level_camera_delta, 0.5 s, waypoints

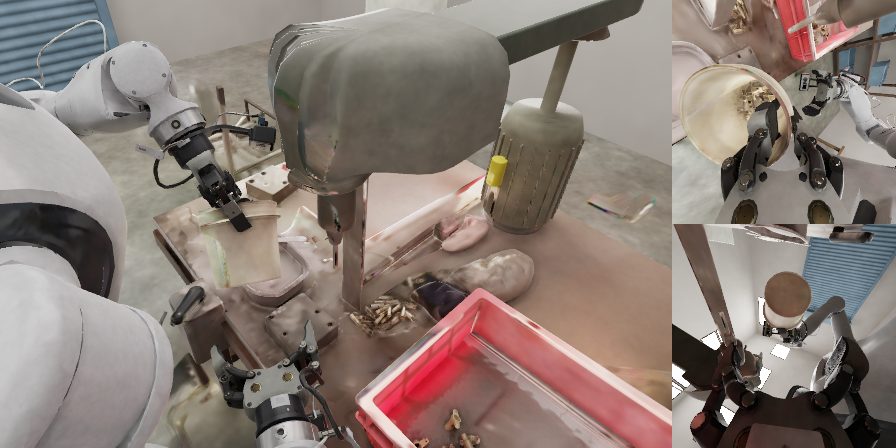R -99 512 374, -28 4 96, -95 14 -28, 121. L -140 435 519, 54 71 -45, 21 -64 -74, 10. Camera 687, 0 64 77, 100 0 0

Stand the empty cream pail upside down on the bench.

R494502518498498512500 L509496477489495499490
